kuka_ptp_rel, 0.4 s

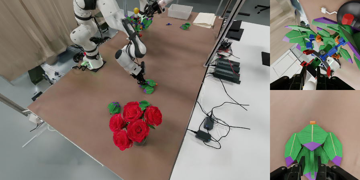R joints 2 20 -2 -133 94 164 -119, 560 -538 53, 45 26 -86, 48 -88 -1, 30. L joints -13 5 -29 -122 -57 101 -101, 234 45 312, -68 -54 -50, 71 -31 -63, 24. Camera 859 -1159 866, -32 51 -80, 86 50 -3

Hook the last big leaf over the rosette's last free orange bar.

R: PTP_REL {A1 0.05, A2 1.81, A3 0.24, A4 1.44, A5 1.77, A6 0.11, A7 -1.55}
